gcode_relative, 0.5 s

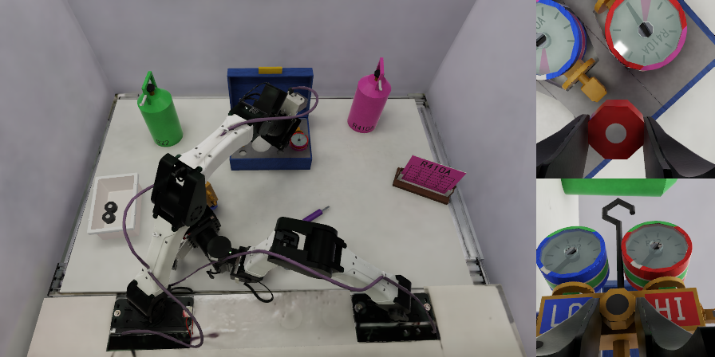R 271 201 83, 81 58 2, -6 5 100, 22. L 463 -38 123, 46 -45 -76, -70 -72 0, 32. Camera -173 20 939, 52 -1 -85, -2 -100 0

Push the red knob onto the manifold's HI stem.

T1 G91 G1 X0.0 Y0.0 Z0.0 A0.0 B0.0 C0.0 S0.0
T2 G91 G1 X-67.0 Y91.5 Z37.8 A0.3 B0.3 C20.4 S0.0
